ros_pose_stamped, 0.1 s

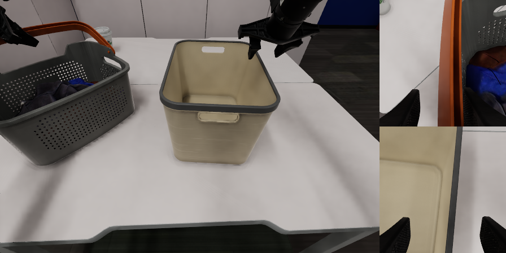R 444 -218 245, 55 -2 -84, -1 -100 1, 59. L 562 424 239, 65 -28 -71, -61 -74 -27, 37. Camera -7 -17 424, 72 -3 -69, -3 -100 1
right_pose: {position: {x: 0.4439, y: -0.2181, z: 0.2454}, orientation: {x: 0.958, y: -0.005, z: 0.286, w: 0.007}}
right_gripper: {position: 0.0592}
left_pose: {position: {x: 0.5624, y: 0.4236, z: 0.2391}, orientation: {x: 0.851, y: -0.358, z: 0.383, w: 0.001}}
left_gripper: {position: 0.0375}

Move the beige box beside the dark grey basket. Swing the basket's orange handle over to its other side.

right_pose: {position: {x: 0.4440, y: -0.2181, z: 0.2455}, orientation: {x: 0.958, y: -0.005, z: 0.286, w: 0.007}}
right_gripper: {position: 0.0595}
left_pose: {position: {x: 0.5716, y: 0.4330, z: 0.2195}, orientation: {x: 0.851, y: -0.357, z: 0.385, w: 0.003}}
left_gripper: {position: 0.0367}
